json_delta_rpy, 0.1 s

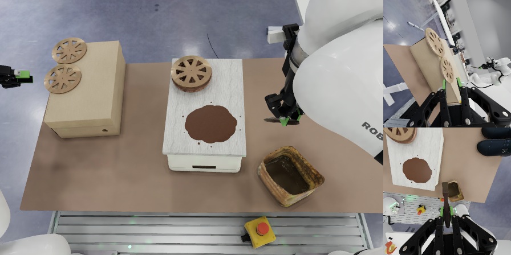R 291 -186 341, -2 0 -100, 20 -98 -1, 20. L 568 572 158, 17 -95 -26, -23 -29 93, 36. Camera -11 0 869, 47 4 -88, 0 -100 -4

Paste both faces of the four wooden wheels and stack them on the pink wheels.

{"right": {"grip": 0.00}, "left": {"position": {"x": 0.4, "y": -1.5, "z": -5.2}, "rotation": {"roll": -3.0, "pitch": 2.2, "yaw": 0.3}}}
